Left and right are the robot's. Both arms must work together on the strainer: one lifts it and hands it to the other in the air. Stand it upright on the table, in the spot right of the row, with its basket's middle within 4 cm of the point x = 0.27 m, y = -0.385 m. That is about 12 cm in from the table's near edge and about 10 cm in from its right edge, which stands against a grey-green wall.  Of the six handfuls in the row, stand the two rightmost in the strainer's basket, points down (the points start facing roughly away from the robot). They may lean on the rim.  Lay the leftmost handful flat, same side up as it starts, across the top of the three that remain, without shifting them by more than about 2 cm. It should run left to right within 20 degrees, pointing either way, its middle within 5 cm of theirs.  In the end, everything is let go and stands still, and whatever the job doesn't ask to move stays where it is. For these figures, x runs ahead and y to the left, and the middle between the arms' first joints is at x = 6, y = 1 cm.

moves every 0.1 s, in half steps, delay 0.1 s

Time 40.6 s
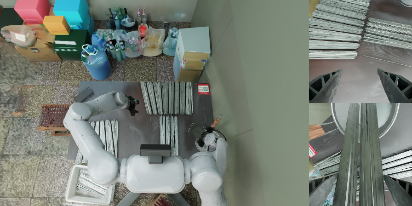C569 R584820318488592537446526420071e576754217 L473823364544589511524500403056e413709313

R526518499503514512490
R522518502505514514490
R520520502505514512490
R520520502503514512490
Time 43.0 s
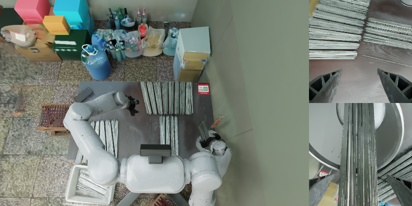C569 R596839318487586550412513454082e563761222 L473823364544589511524500403056e413709313

R503484490
R505480485
R504480481
R502480482
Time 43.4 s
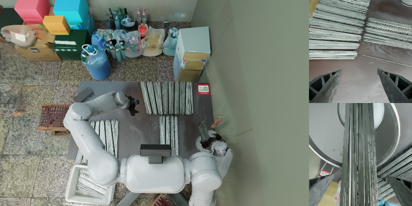C569 R596835316486586550412513454082e564760221 L473823364544589511524500403056e413709313

R502480484
R502482484
R502482484
R502480482
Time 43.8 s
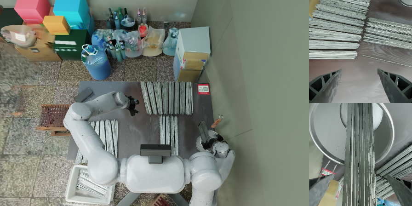C569 R597831314486586550412513454082e564758218 L473823364544589511524500403056e413709313

R502480482
R502482482
R502482484
R501488488
